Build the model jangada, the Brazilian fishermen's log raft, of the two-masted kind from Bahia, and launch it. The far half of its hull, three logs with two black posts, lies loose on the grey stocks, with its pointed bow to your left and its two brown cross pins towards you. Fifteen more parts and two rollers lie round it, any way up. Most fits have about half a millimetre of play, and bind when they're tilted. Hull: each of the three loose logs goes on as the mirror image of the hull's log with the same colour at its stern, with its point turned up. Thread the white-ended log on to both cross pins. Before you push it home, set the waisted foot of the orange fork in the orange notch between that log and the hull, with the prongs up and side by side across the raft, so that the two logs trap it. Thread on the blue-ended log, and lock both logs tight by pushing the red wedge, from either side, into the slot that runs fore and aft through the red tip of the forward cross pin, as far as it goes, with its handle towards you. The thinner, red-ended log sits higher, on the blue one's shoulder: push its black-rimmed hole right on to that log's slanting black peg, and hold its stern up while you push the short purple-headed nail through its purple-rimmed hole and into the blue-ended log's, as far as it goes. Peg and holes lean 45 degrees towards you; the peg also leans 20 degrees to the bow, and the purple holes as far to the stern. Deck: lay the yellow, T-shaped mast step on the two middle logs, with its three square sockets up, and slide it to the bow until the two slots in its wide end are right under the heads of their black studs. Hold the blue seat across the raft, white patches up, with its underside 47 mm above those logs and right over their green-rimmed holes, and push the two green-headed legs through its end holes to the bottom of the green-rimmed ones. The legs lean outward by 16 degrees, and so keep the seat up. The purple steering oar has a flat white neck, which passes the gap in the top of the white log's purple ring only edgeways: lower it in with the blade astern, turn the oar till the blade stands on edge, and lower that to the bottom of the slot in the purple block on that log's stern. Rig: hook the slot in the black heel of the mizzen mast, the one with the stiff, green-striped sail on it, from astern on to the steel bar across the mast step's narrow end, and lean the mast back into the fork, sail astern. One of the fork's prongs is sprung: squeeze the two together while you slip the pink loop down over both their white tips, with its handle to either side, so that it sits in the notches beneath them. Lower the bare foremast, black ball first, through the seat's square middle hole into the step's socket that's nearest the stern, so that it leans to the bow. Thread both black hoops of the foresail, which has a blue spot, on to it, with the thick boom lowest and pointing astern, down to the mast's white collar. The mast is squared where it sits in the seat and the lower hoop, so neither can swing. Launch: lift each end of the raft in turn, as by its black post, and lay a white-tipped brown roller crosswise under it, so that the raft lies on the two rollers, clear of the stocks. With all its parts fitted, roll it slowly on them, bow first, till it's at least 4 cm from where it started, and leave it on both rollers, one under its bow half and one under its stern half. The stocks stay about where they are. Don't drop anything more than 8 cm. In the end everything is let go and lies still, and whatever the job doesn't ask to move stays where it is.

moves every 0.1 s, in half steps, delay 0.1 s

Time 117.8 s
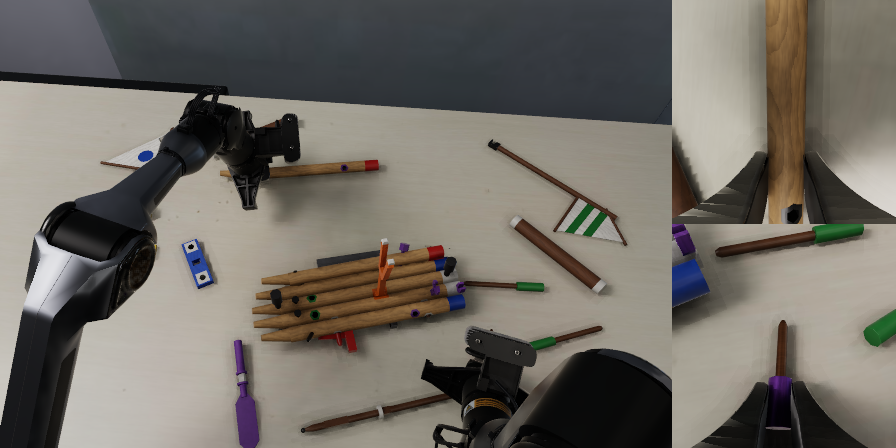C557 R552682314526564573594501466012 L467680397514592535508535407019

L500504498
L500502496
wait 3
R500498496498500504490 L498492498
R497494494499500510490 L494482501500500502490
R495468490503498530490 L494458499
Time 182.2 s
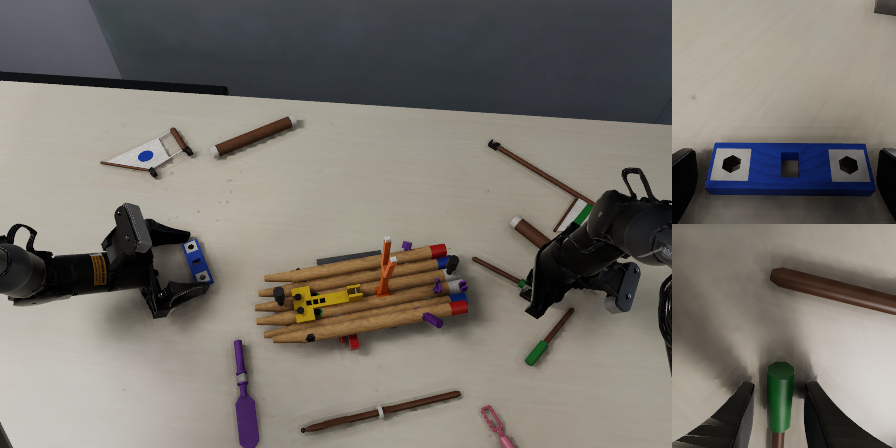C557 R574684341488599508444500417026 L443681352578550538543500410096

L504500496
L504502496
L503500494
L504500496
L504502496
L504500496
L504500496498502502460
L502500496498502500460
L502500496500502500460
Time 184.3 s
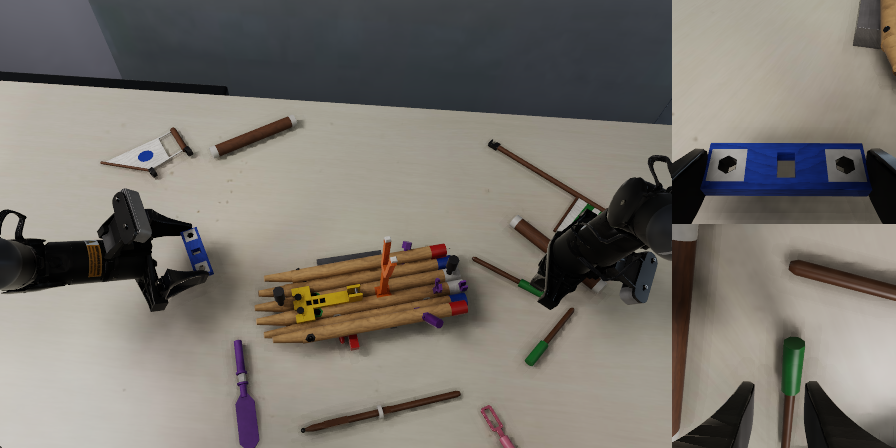C557 R576674341484598512444502417028 L447668350577552537540505409083

R513470471523496552505 L608430453504512498490
R509476473532498555500 L612434453504512496490
R501498486533500545500 L616444452499514494490
R492518497532502535500 L620450454497516492490
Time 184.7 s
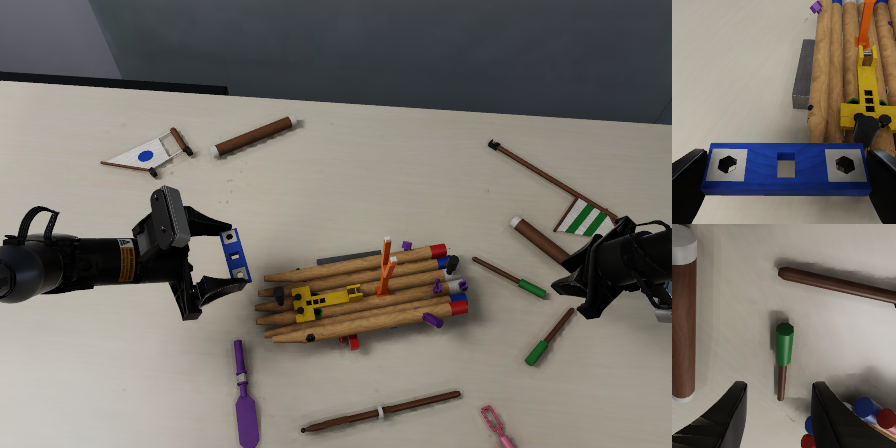C557 R580668337460588525444498417034 L466657341580551530531508405083

R488520501520502522500 L616470454491516493490
R492520501509500511500 L610484459489516493490
R496512500 L583512482491508495490
R496512498 L556536500493502495490
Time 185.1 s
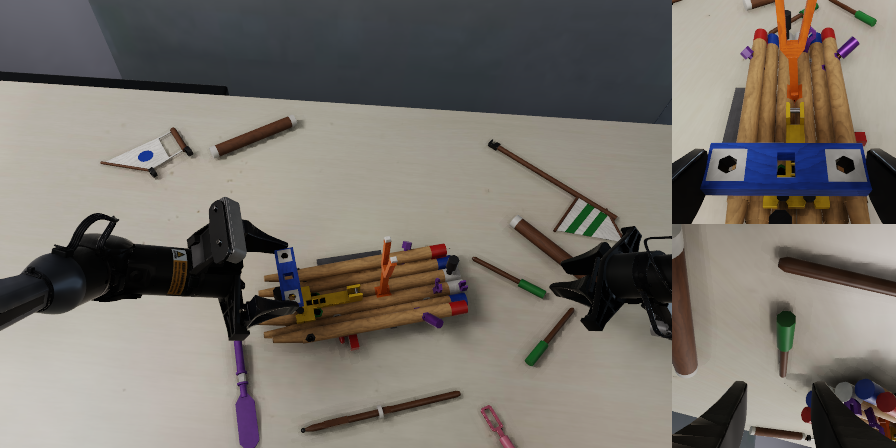C557 R579669338450579536443502418034 L485654330585550518519503402083

R496512496 L527536513496496496490
R498512496 L512520517
R498510496 L505504514
R498506498 L503502512
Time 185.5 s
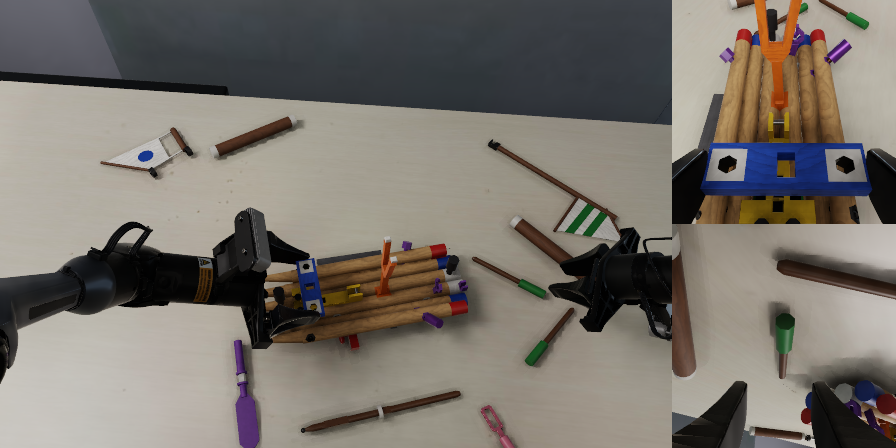C557 R578670338450579535443501418034 L490658330585549516519500402083

L501502510
L501502510
L501500510
L501500508
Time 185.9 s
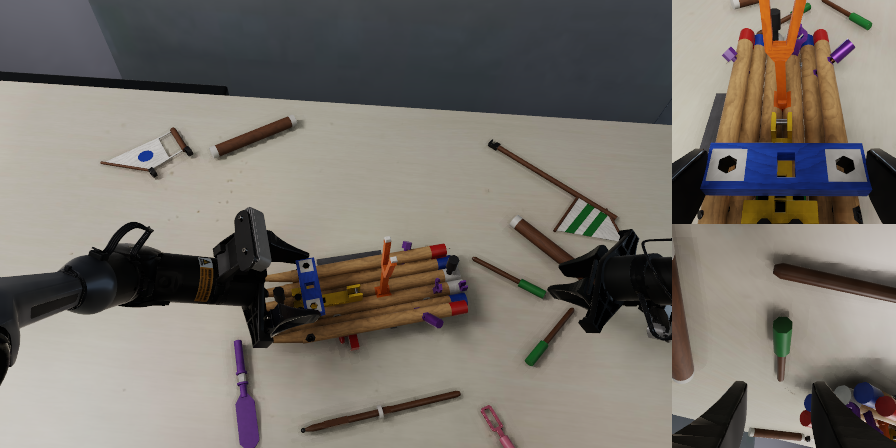C557 R578671337450579535443501418034 L490659331585549517519500402083

L503498506
L502496504
hold
hold
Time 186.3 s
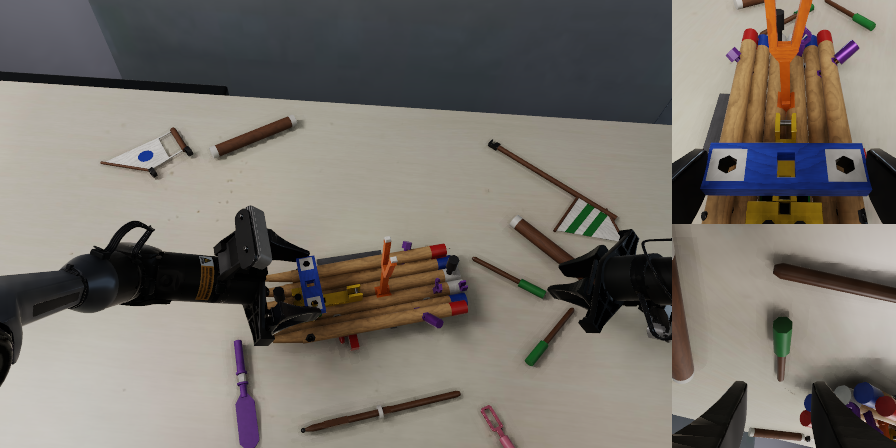C557 R578671337450579535443501418034 L490658331585549517520500402083

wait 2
L502506500
L504510502
L506514501
L506516501
L506510501
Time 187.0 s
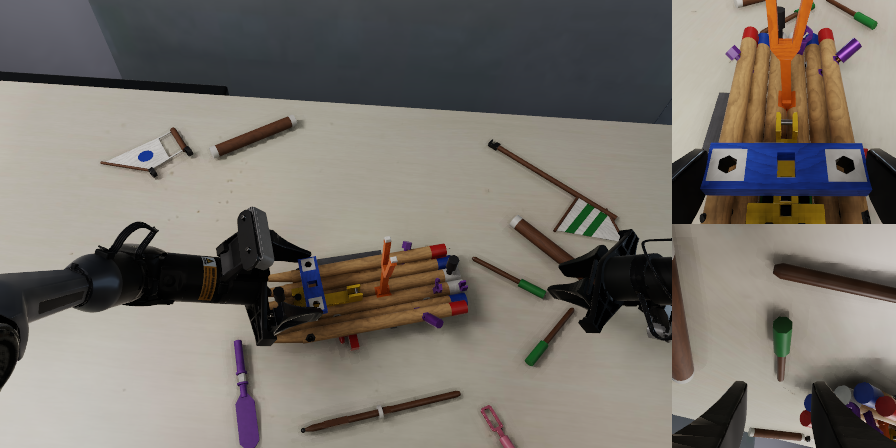C557 R578671337450579535443501418034 L491660332585549517520500402083

L502506502
hold
hold
hold
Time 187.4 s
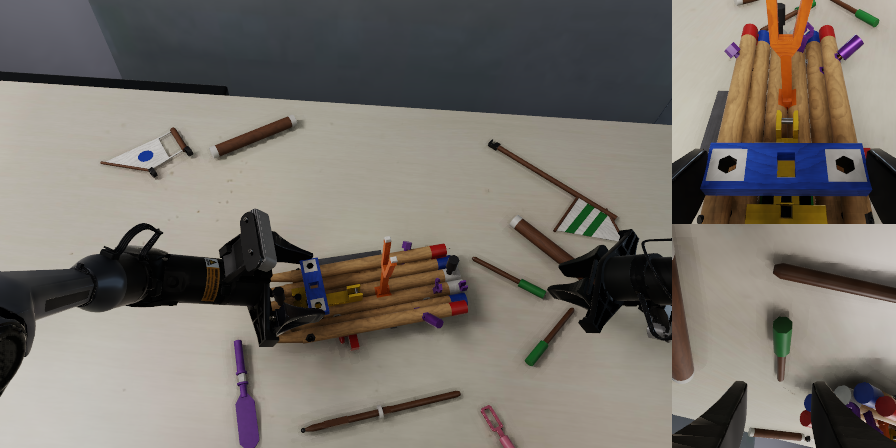C557 R578671337450579535443501418034 L491661332585549517520500402083

R490518503
R483536508498500500500
R485532508
R485532508
R487530507
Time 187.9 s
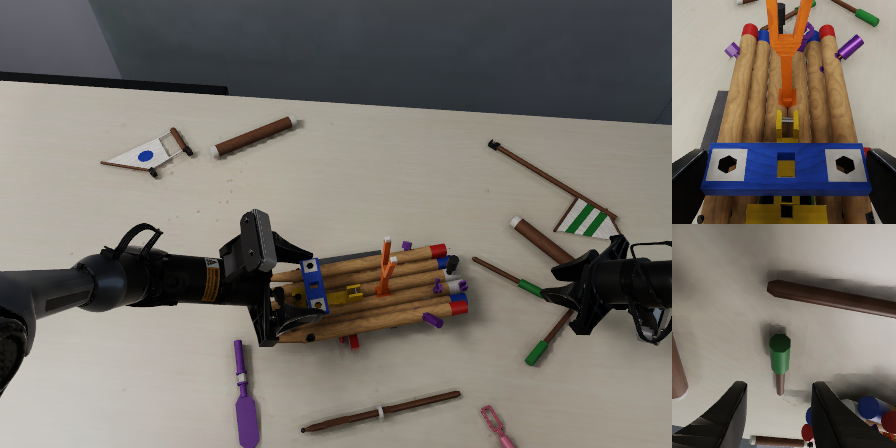C557 R577675338450579535442499418034 L491661332585549517520500402083

R487530507
R486526505
R488522505
R488518505
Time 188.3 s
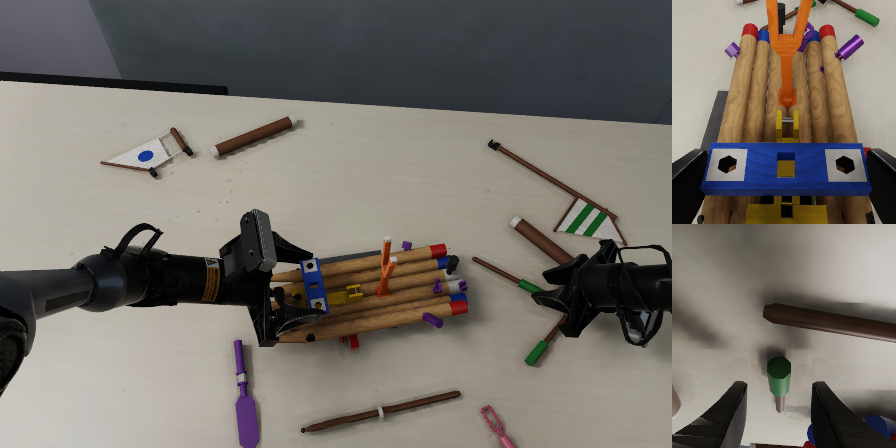C557 R575680339450579535442499418034 L491661332585549517520500402083

R490518505
R490516505
R492514503
R496508502
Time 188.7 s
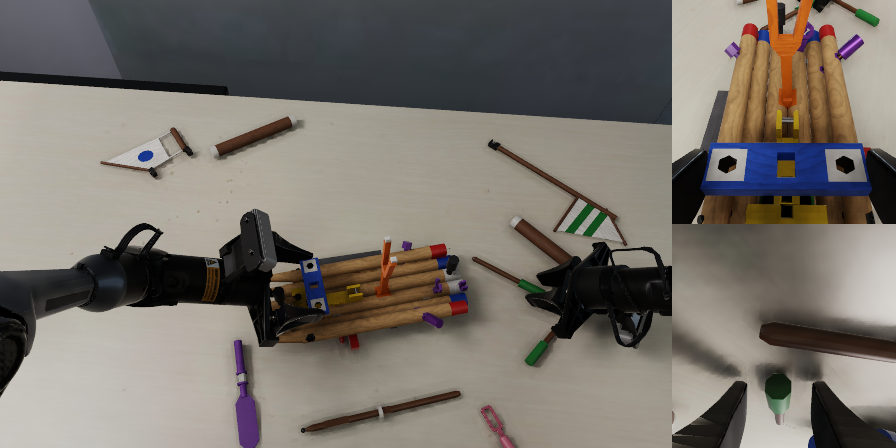C557 R574683340450579535442499419034 L491661332585549517520500402083

R500504502
hold
hold
R498504500
R498504500
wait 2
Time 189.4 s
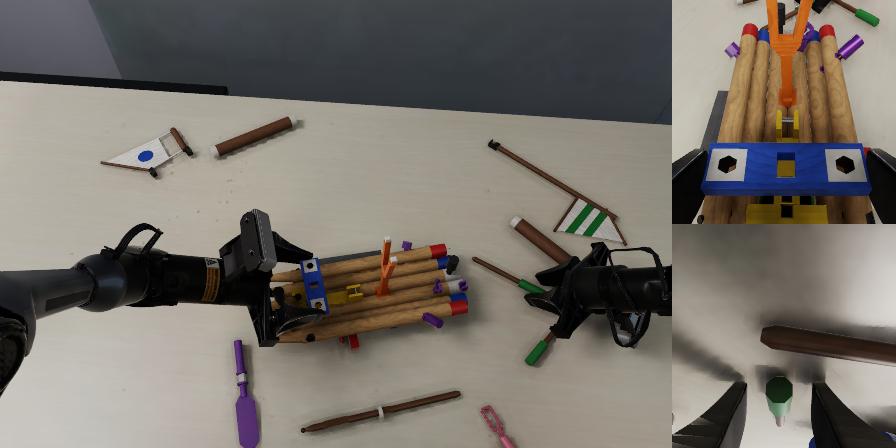C557 R574683340450579535442500418034 L491661332585549517520500402083

R500502500500500498466
R500504500500500498466
R502502500500500498480
R502502500500500498489
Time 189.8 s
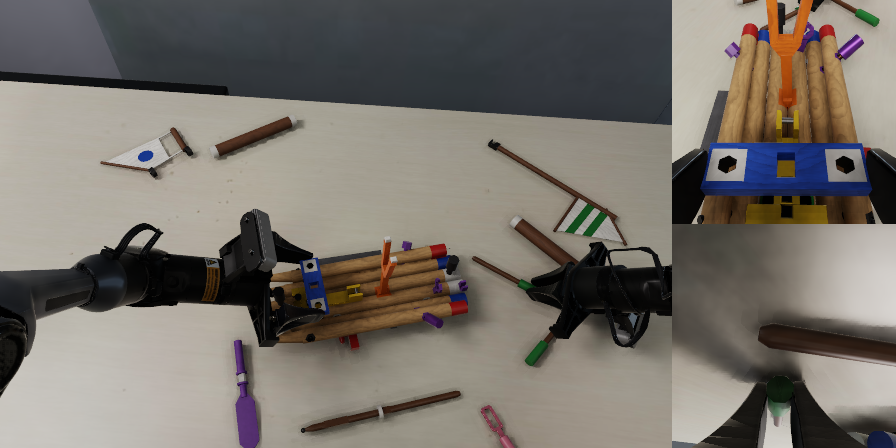C557 R574683340449579535443499418012 L491661332585549517520500402083

R502502500500500498489
R502502500500500498489
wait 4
R500488502502498498490
R501474506504498498490
R498450504504496500490
R498428502504494500490
R476406517519472490490
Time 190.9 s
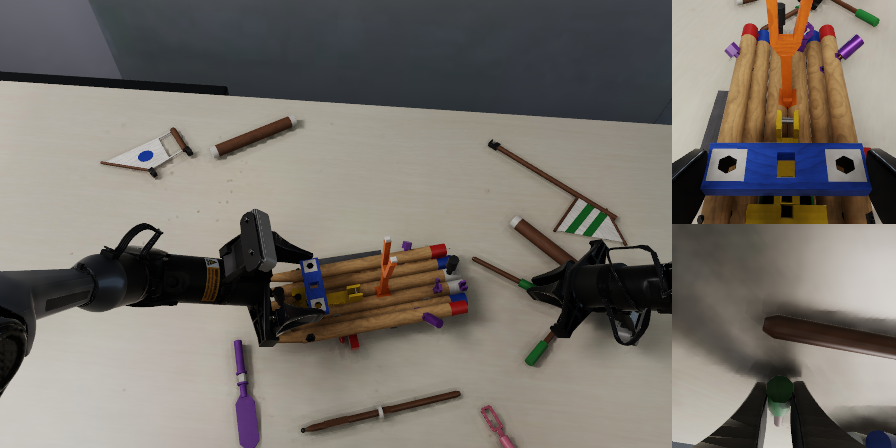C557 R574681340451580534444501417012 L491661332585549517520500402083

R451396529532450483490
R436396539544434477490
R430402539548430475490
R429408535548430475490
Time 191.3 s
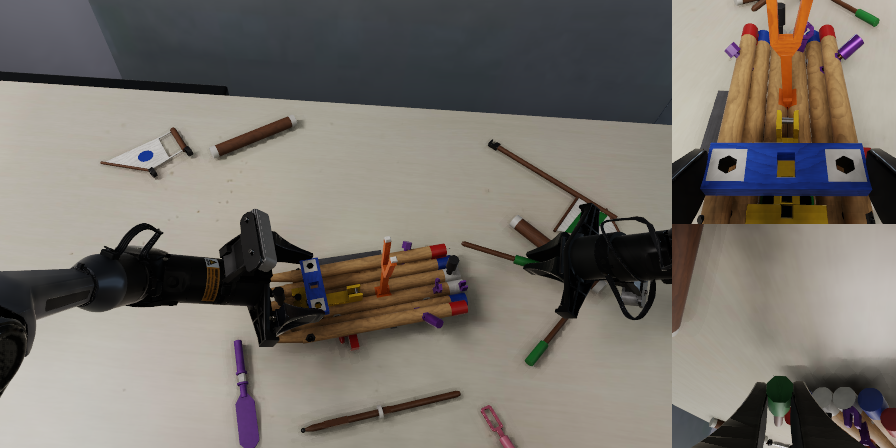C557 R567667347451580535472524407012 L491661332585549517520500402083

R429412533548430473490
R429416529546432475490
R426420528546432475490
R424424524546432475490
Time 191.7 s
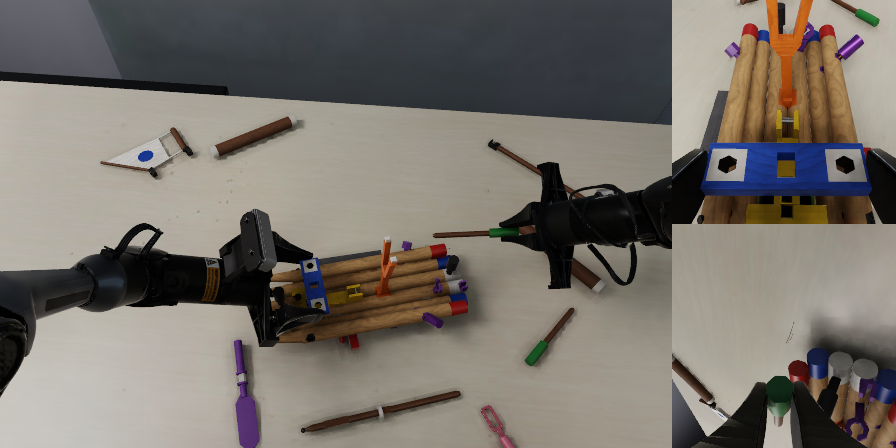C557 R556657353450579536512548413012 L491661332585549517520500402083

R422426522546432475490
R417426518546430475490
R413424515546428475490
R410426509548428477490
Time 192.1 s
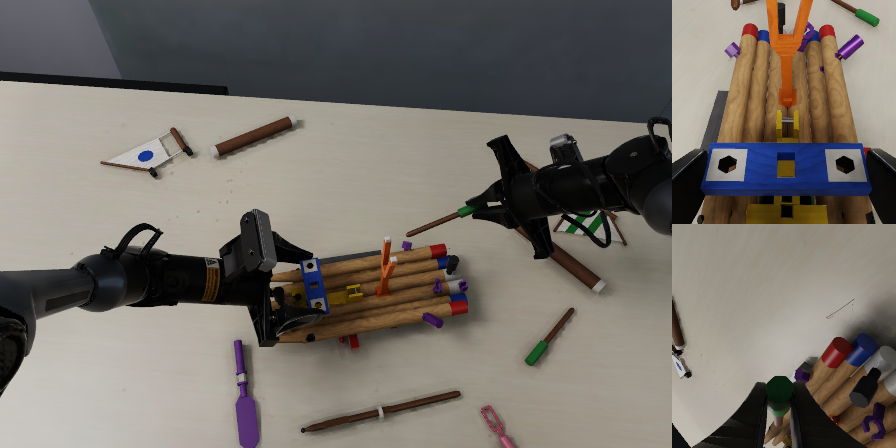C557 R545650357448577536545561434012 L491661332585549517520500402083

R410430505546428477490
R407434499546426477490
R407438497546426475490
R407448491544426477490
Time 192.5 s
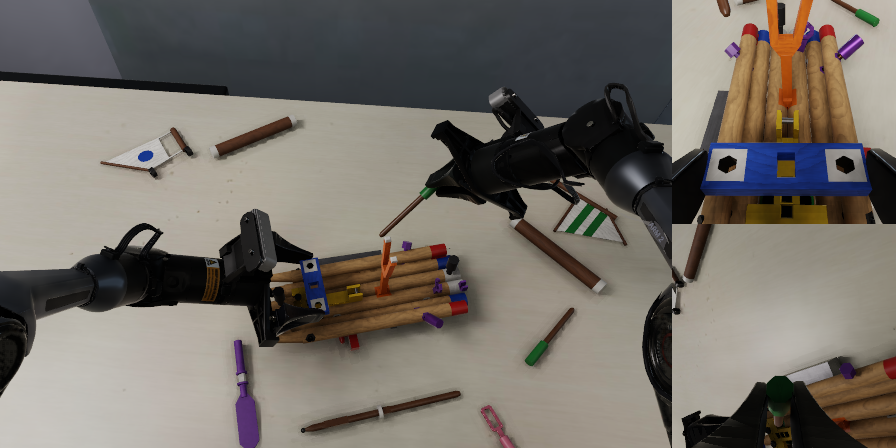C557 R527639360444575534574564481012 L491661332585549517520500402083

R406454487544426477490
R404458482544426477490
R403460478544426477490
R403462472544426479490
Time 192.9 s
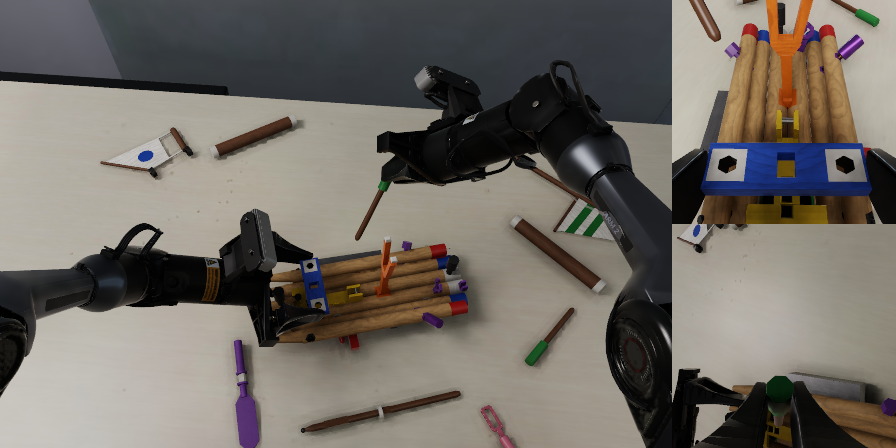C557 R513635359441575530581555522012 L491661332585549517520500402083

R404466467542426480490
R404470463542426480490
R405474459542426482490
R421490456537438484490
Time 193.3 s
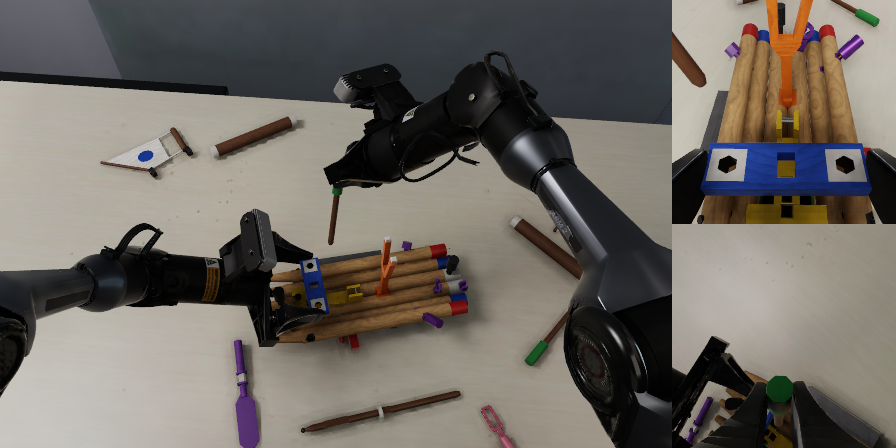C557 R496632355438575523567536565012 L491661332585549517520500402083

R439506454529450489490
R467504469518470494490
R488496485510486497490
R499486494
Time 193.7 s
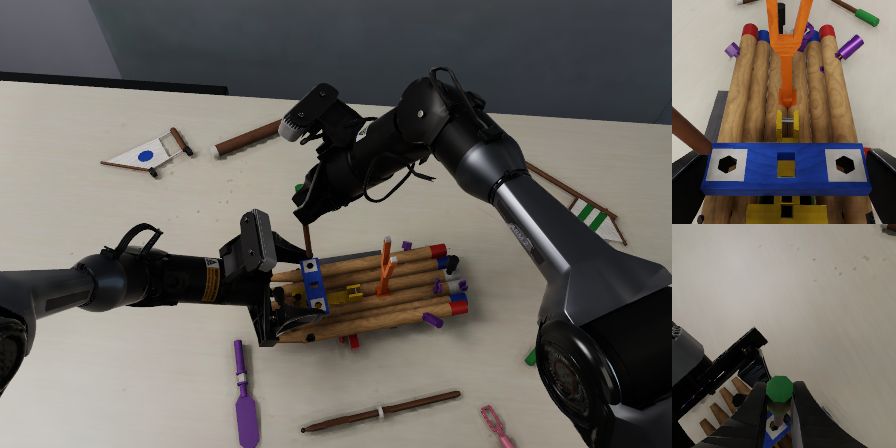C557 R486634348438577517549521585012 L491661332585549517520500402083

R502484496
R502484496
R502484496
R502486496
R502486496
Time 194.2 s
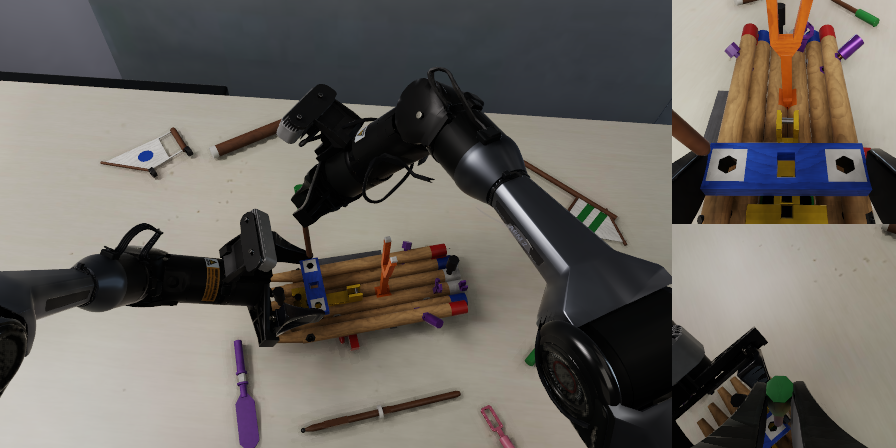C557 R486634348438577517549520585012 L491661332585549517520500402083

R502490496
R502494498
hold
hold
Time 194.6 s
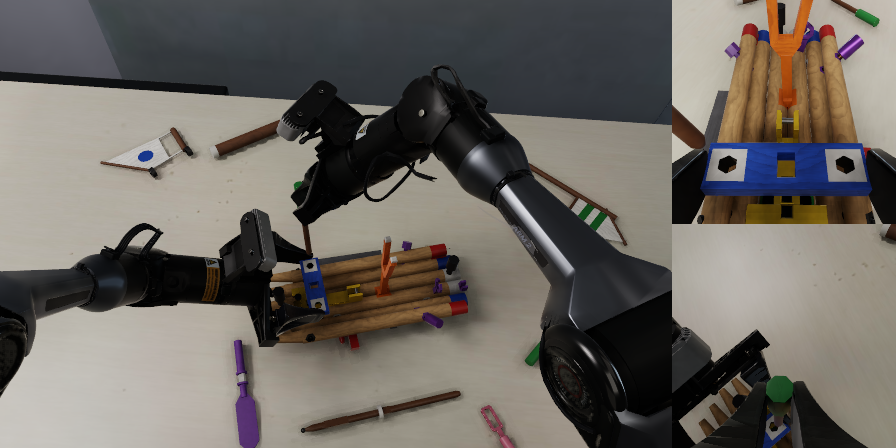C557 R486633348438576518548520585012 L491661332585549517520500402083

hold
R502506496
R501510494
R501514494498500500490
R500512498
